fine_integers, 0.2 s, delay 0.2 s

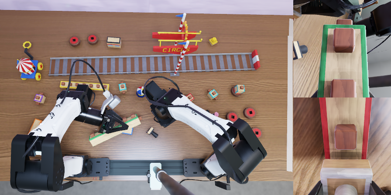R 205 -62 59, 0 2 -100, -83 -56 -1, 30. L 154 84 155, -20 -92 -34, -52 -19 83, 31. Camera 40 21 912, 28 -2 -96, 0 -100 2
20540,-6245,5920,-27561,14706,138,3045,15383,8398,15515,18039,-6620,1802,3137

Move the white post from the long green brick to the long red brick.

19646,-7072,4007,-28160,15019,477,0,15366,8402,15518,18041,-6602,1782,0
